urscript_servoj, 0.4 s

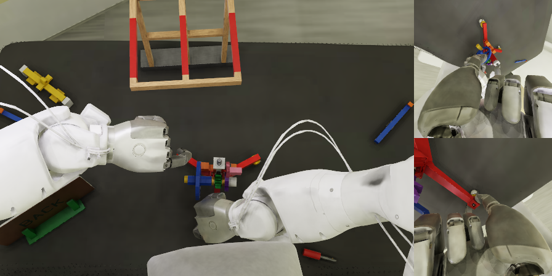R joints 114 -11 -56 110 -123 -11 -3, 296 17 45, 25 -1 -97, -3 -100 0, 18, tips -47 -78 195, -44 -102 195, -28 -73 100, -8 -77 94, 10 -85 84. L joints 140 -50 -62 109 -122 -36 23, 404 116 235, 37 -29 -88, 7 -94 34, 33, tips -51 72 195, -49 113 193, -28 77 99, -7 79 94, 11 85 83. Camera 170 35 1015, 32 1 -95, 2 -100 0
servoj([1.9855, -0.1892, -0.9725, 1.9238, -2.1412, -0.1929, -0.0553]) # right
rq_move(207) # right
set_thumb([-0.047, -0.078, 0.195]) # right
set_index([-0.044, -0.102, 0.195]) # right
set_middle([-0.028, -0.073, 0.100]) # right
set_ring([-0.008, -0.077, 0.094]) # right
set_little([0.010, -0.085, 0.084]) # right
servoj([2.4418, -0.8739, -1.0789, 1.9077, -2.1282, -0.6319, 0.3946]) # left
rq_move(166) # left
set_thumb([-0.051, 0.072, 0.195]) # left
set_index([-0.049, 0.113, 0.193]) # left
set_middle([-0.028, 0.077, 0.099]) # left
set_ring([-0.007, 0.079, 0.094]) # left
set_little([0.011, 0.085, 0.083]) # left

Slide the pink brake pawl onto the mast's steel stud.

rq_move(169) # right
set_thumb([-0.050, -0.071, 0.197]) # right
set_index([-0.046, -0.107, 0.197]) # right
set_middle([-0.028, -0.073, 0.099]) # right
rq_move(159) # left
set_thumb([-0.050, 0.072, 0.195]) # left
